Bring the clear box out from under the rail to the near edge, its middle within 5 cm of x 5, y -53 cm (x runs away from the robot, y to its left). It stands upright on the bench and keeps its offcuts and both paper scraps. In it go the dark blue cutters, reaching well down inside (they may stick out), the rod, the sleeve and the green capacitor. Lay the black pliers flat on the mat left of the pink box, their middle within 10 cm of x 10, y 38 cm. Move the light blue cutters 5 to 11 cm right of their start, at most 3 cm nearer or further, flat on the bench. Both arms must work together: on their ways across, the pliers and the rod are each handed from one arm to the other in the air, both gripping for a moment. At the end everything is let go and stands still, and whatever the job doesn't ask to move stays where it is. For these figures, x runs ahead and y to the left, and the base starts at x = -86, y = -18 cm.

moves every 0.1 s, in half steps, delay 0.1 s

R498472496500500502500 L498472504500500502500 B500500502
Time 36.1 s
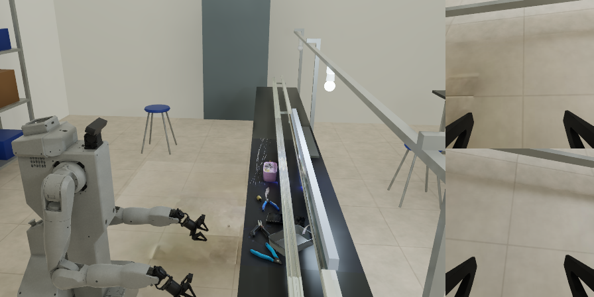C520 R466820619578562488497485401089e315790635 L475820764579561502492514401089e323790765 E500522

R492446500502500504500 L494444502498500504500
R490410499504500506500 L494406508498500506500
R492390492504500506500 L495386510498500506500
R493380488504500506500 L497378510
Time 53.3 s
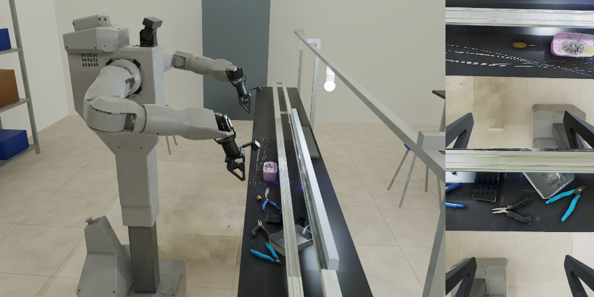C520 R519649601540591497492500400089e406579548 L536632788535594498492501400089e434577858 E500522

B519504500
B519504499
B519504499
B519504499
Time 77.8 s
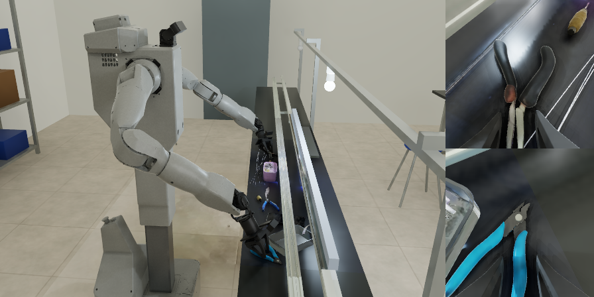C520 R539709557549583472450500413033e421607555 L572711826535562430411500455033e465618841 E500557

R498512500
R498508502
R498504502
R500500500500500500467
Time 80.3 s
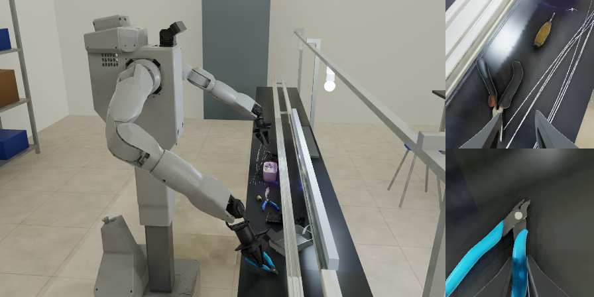C520 R533707539547584471450498413014e418601553 L564693822523578442407500463033e455600854 E500557

R513500489 L492480501508504501500
R510502497 L492484503508504501505
R510502501 L490488503508502501505
R510506501 L488484501508502501500
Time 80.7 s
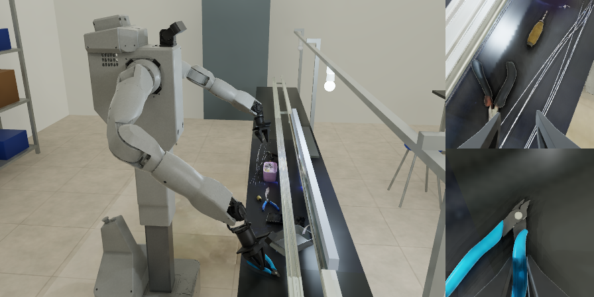C520 R534709537547583471450499413014e419602553 L562690820520582446406501466036e454597856 E500557

R508504501 L490486503506502502500
R508504501 L492486503506502502500
R506506502 L492488503506502502500
R506502502500500498515 L494490504
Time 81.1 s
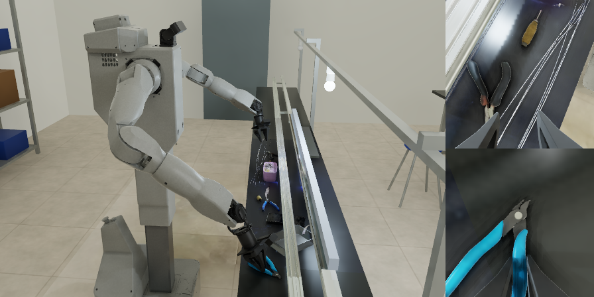C520 R535710536547583472450499413014e419604554 L561688819518584449406501467037e453596856 E500557

R506498504500500498515 L496494506
R504498504500500498513 L497496510
R504498504 L497498508
R504496502 L497498508
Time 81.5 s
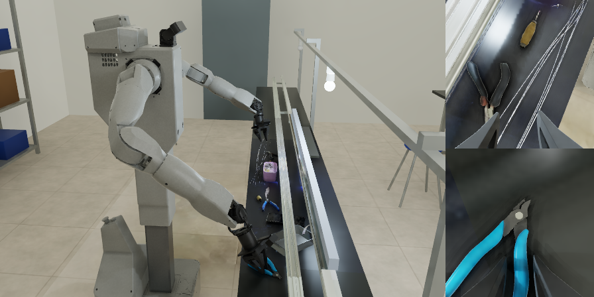C520 R535711536548583472450499413027e420604554 L561688819518584449405501467037e453595857 E500557

R506496502 L497498508
R504498504 L498496506
L500498504
hold
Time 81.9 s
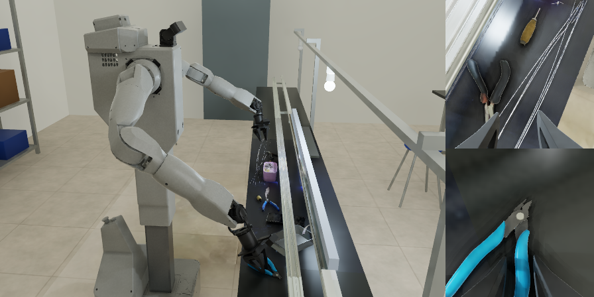C520 R536711537548583472450499413027e420604554 L560688820518585450405501467037e453595857 E500557

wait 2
R500472500
R500444502
R503442516498492502500
R509442515496484502500
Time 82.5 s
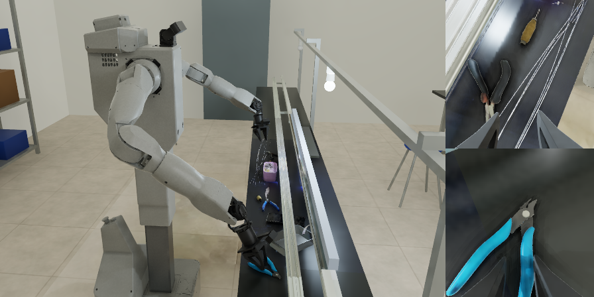C520 R536705539548583473452499412027e419601553 L560688820518585450405501467037e453595857 E500557

R515466533494472504500
R514484551494464506500
R515492557495462508500
R513500563495460510500
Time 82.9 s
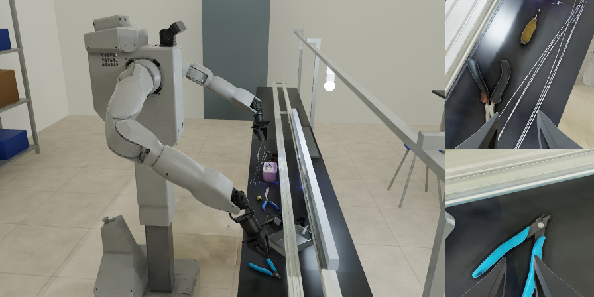C520 R538700544550583478469493405027e418598552 L560688820518585450405501467037e453595857 E500557

R515500561495460508500
R519496561494462506500
R517496561494462506500
R519496563495462508500
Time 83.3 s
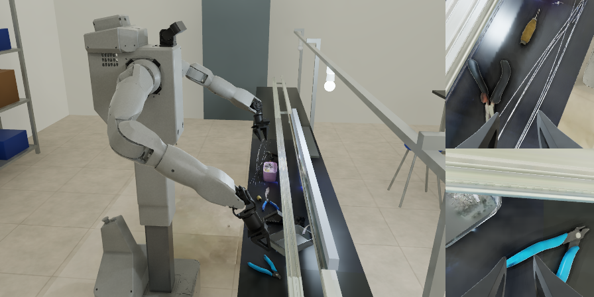C520 R541700556550586488498487401027e420599552 L560688820518585450405501467037e453595857 E500557

R519496567493462509496
R522496571492462507500
R521496569496464506500
R517496557496470506500
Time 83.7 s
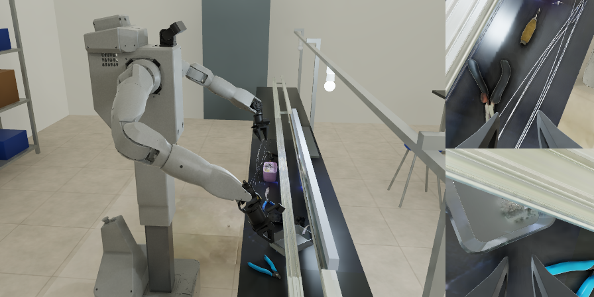C520 R544701570546589498529483406023e425601554 L560688820518585450405501467037e453595857 E500557

R513494543496478504500
R510494525498488502500e508510505
R508496521498488502500e506510506
R502504522498488504500
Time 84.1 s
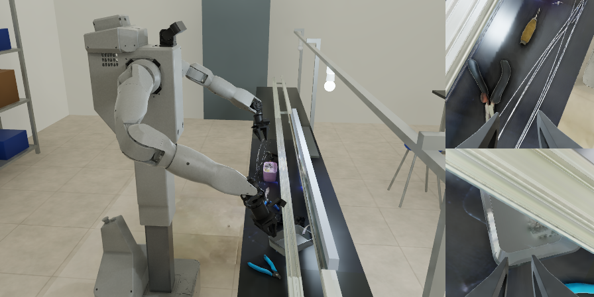C520 R548699576545589502541481411023e428603555 L560688820518585450405501467037e453595857 E500557

R498506522498488506500
R502502520498490504500
R507496515498490502500
R505496514498490502500
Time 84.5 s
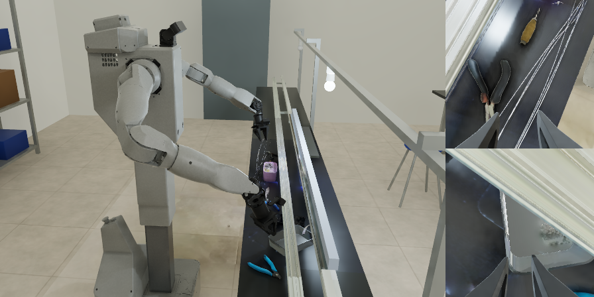C520 R547700580542591505549482414023e429604556 L560688820518585450405501467037e453595857 E500557

R505496516498492502500
R503498514498492502500
R503500508
hold
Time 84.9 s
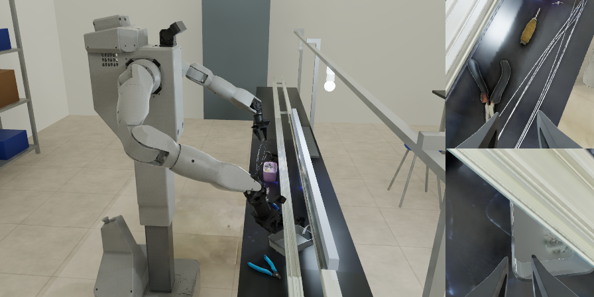C520 R548700583541591506553481417023e430604556 L560688820518585450405501467037e453595857 E500557

hold
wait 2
R500510504502500502500
R501522508504500504500
R503526512506498504500
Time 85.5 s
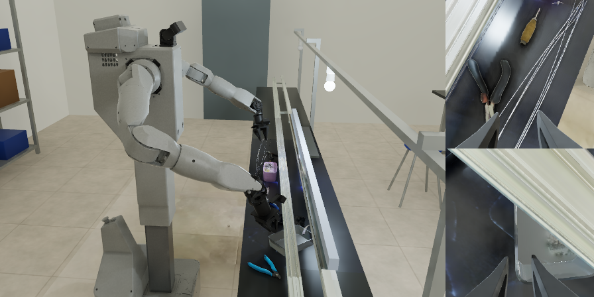C520 R548701584540591507554483417023e431604556 L560688820518585450405501467037e453595857 E500557

R500516506
R502510500
R504512498
R504516498
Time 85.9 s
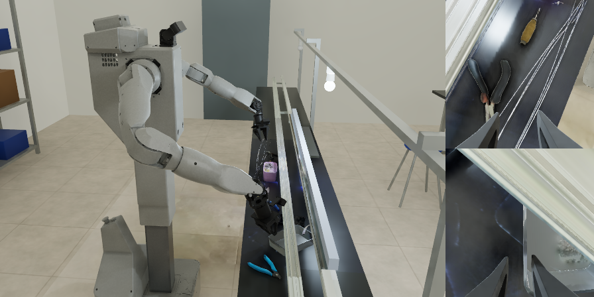C520 R548704584539592509554485417023e433607557 L560688820518585450405501467037e453595857 E500557

R502514504
R502514504
R502514500
R500510498
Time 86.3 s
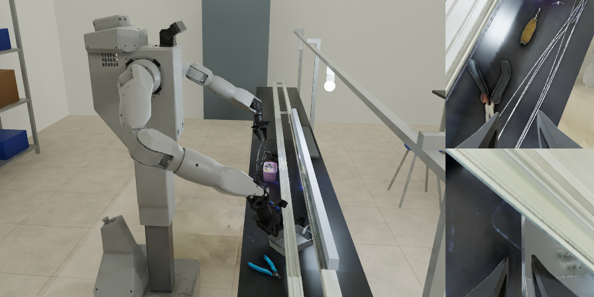C520 R550707585539592509554485418023e434608558 L560688820518585450405501467037e453595857 E500557

R498506500
R498504500500500500477
R498502500500500500477
R498502500500500500491
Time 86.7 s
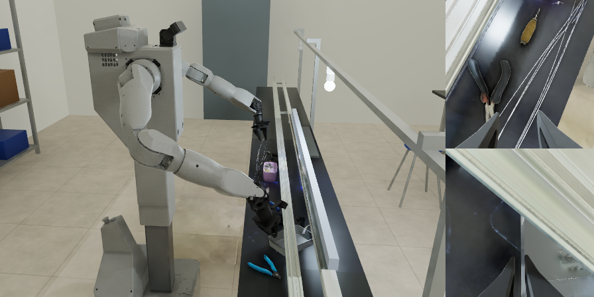C520 R550707585539591509554485418002e434608559 L560688820518585450405501467037e453595857 E500557

hold
hold
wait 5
R491498509498508500499
R483498519496516498499
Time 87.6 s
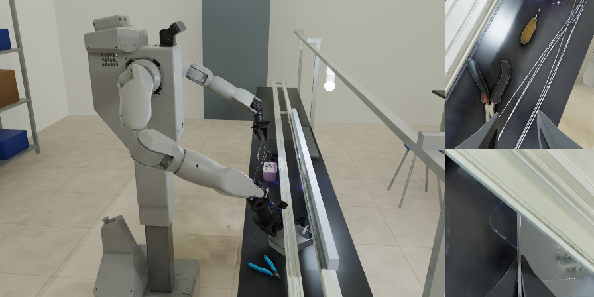C520 R550707585540591509553485417002e433608559 L560688820518585450405501467037e453595857 E500557

R470498526494524498499
R459496541496528498499
R453496546498532500499
R449500544502534502499
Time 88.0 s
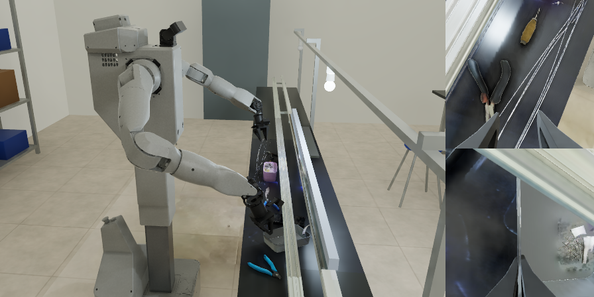C520 R544707592543590496533480408002e429611559 L560688820518585450405501467037e453595857 E500557

R447502542504534504499
R451500540504532504499
R468500531504520502499
R474500524502516502499
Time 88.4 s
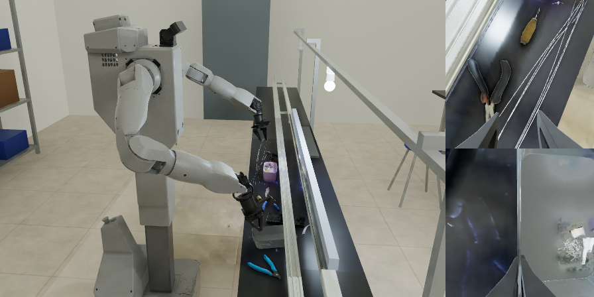C520 R536707597540591488514481403002e425613559 L560688820518585450405501467037e453595857 E500557

R480498526502518500499e502498500
R476500528504518500499e502498500
R486496523506510502499
R489498515502510502499
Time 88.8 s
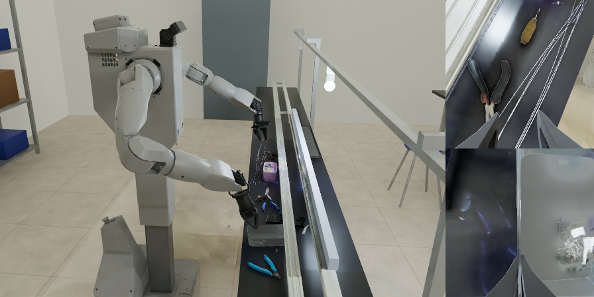C520 R532707601539591484502482402002e425614559 L560688820518585450405501467037e453595857 E500557

R491498511500512500499
R489500515502510500499
R489500515504508500499
R487502517504508502499
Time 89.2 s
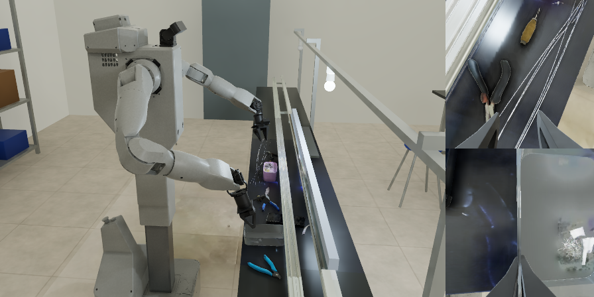C520 R530707602537591481493483402002e424616560 L560688820518585450405501467037e453595857 E500557

R487502517502510502499
R489502519502506502499
R493502517504500502523
R495502512504498502523
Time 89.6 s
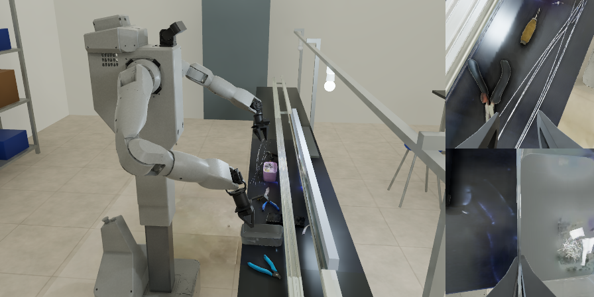C520 R528707603537591480488483402007e424617561 L560688820518585450405501467037e453595857 E500557

R497500508502500502516
R502496504
R506492502
R504494502
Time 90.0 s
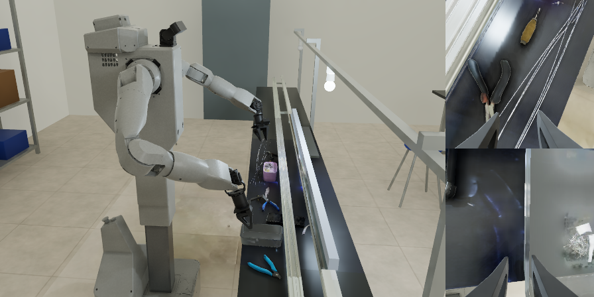C520 R527709604535592481488484402023e424617561 L560688820518585450405501467037e453595857 E500557

R502496500
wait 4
R502470500
R504444502
R509434511502496498500
R517436507500494496500
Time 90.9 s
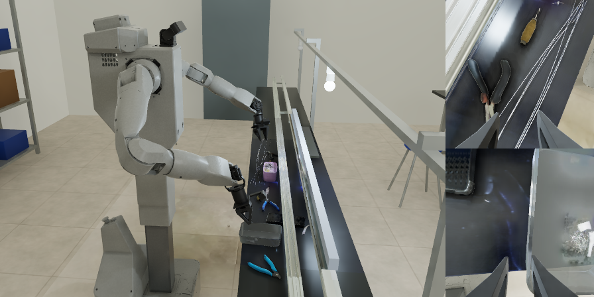C520 R527703608535592483490486401023e424616560 L560688820518585450405501467037e453595857 E500557

R516462521502480498500
R517480535504466498500
R519494543506460496500
R518504547506462498500
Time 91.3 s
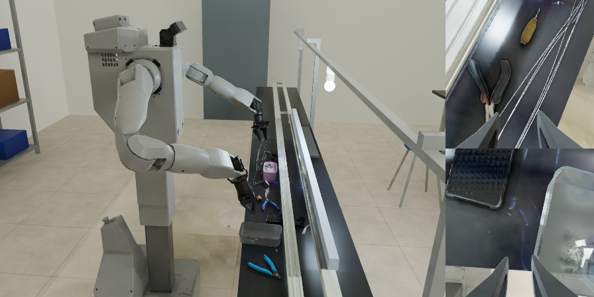C520 R531696614539592492507489401023e425613559 L560688820518585450405501467037e453595857 E500557

R520506545504462498505
R524502544506462496500e528492502
R526502546506462496500e532490503
R530498544506462496500
